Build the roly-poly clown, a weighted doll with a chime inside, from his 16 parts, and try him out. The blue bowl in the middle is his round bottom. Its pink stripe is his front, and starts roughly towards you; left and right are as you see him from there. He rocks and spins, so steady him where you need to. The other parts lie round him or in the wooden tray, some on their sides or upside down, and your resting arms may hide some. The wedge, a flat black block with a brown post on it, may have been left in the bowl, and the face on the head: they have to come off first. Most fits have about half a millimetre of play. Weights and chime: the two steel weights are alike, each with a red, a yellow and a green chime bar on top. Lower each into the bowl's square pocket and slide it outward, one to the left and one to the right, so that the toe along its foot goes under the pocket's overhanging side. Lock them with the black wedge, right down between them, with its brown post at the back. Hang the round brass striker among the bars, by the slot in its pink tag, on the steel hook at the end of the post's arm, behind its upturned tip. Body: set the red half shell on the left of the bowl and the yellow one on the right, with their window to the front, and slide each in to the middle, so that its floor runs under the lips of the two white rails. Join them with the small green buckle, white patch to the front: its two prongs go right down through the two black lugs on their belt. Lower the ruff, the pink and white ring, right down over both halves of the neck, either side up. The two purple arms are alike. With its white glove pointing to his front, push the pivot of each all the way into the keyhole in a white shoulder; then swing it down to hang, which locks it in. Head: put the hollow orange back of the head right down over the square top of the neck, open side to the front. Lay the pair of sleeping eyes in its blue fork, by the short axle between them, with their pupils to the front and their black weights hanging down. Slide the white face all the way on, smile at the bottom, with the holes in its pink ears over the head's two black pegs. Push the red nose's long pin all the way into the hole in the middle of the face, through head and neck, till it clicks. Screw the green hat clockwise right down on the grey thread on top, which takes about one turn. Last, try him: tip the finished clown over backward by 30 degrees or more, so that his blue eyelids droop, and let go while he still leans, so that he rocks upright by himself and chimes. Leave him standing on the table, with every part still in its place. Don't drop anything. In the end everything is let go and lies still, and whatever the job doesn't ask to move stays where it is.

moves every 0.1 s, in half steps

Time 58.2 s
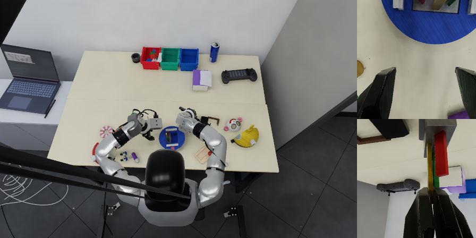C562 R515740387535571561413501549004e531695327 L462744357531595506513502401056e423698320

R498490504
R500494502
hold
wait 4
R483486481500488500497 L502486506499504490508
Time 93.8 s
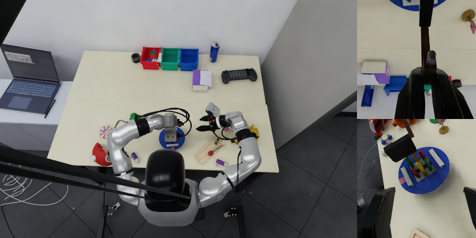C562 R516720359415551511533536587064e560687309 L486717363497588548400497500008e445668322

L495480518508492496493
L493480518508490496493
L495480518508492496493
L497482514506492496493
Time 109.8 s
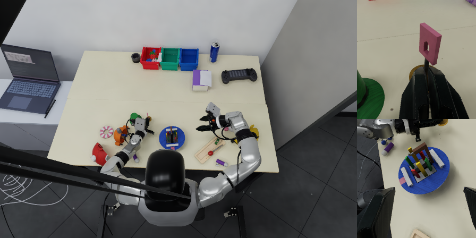C562 R516720359415551511533536587064e560687309 L453755387527525593596501471003e422723306

hold
hold
hold
hold
R500498498508492496472 L515484485498512502498
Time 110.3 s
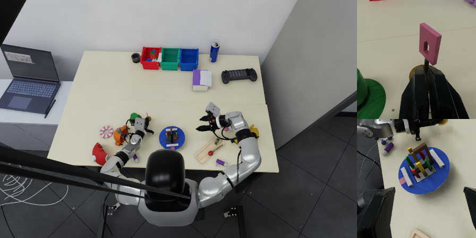C562 R516720359415551511533536587058e560687309 L452754387528525593596501471004e421722306

R498496496518484491472 L530466470498524504498
R496498492527474487485 L546458455496536506498
R495498490531470484500 L557460449492544506498
R495496490533470484500 L555462449492546506498
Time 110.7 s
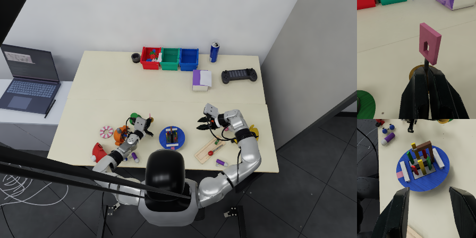C562 R515720357417555507522520596037e560686309 L458746380544528585588505453004e415716305

R495494490533470484500 L553466449490546507498
R493494490533470484500 L549470449490546507498
R493492490533470484500 L545470451490546509498
R491492490533470484500 L543472452492544508498
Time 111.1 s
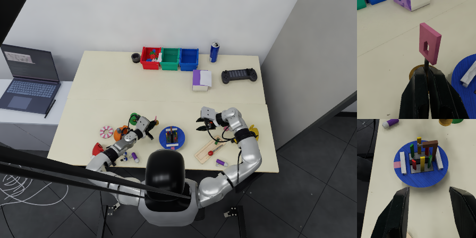C562 R514718356421561504505500600037e560686308 L466739372564534568571506430004e412708305

R491492490535468484500 L541474452492544508498
R489494491535468482500 L537476452490544507498
R489494491535470482500 L536476454490544509498
R489492491533470484500 L534476454490542509498
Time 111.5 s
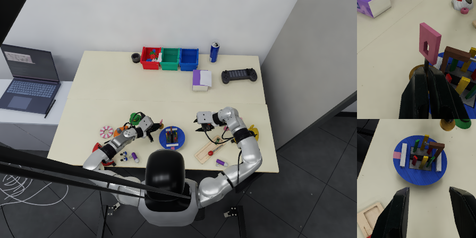C562 R512717354427568503485480597037e560684308 L473733365579540547549506413004e412703306

R490492493533470484500 L534476454490542509498
R488492495533470484500 L532478454490542509498
R486492493533470484500 L532478456493542510498
R484492493533470484500 L530482456493542510498
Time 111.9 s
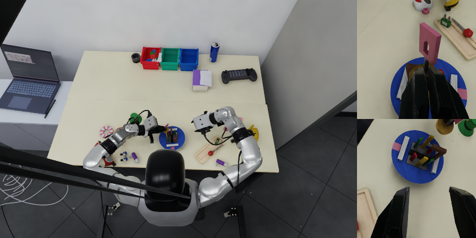C562 R510716353433574504466464587037e559683308 L480727356587545522523504403004e413699309

R484492493535468484500 L530482458493542510498
R484492493535468484500 L526486463492538508498
R484494493533468484500 L522488467492532508498
R482492493533470484500 L511496481494518506498
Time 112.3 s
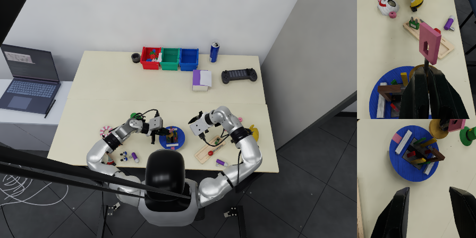C562 R508714352439579507447452570037e559682308 L486724349587549500500501400004e416697313

R482492495533470484500 L504500494496506504498
R482492493533470486500 L498504502e502510502
R482492495533470486500 Le502512502
R482492493533470484500 L498498506
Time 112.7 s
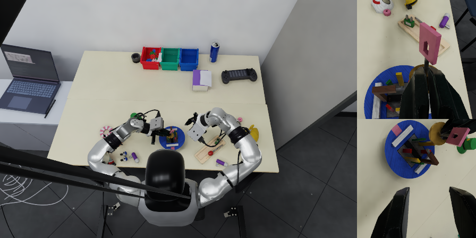C562 R504712351444582513432445549037e558681309 L486724349586550498498499400004e417698314

R482492495533470484500 L498496506
R482494493533468484500e496504506
R482494495533468484500e496506508
R480492495535470484500
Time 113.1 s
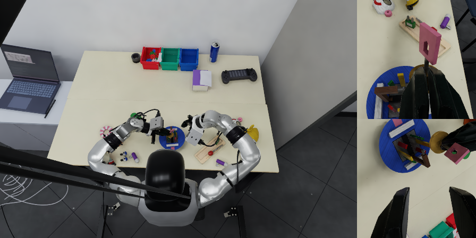C562 R501711349448583519420445523037e557681310 L486724349586550499498500400004e417698314

R482492495535470484500
R480492493533470484500
R480494493533470484500
R480494493533470484500
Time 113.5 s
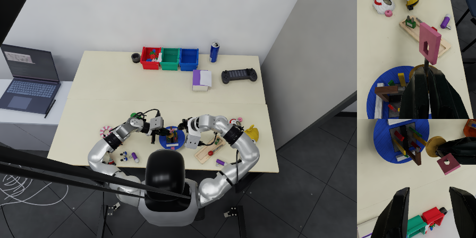C562 R498710348452583527413451497037e556680311 L486724349586550499498500400004e417698314

R482496493533470484500
R480496493533470484500
R482498493533472486500
R488498497522480491500
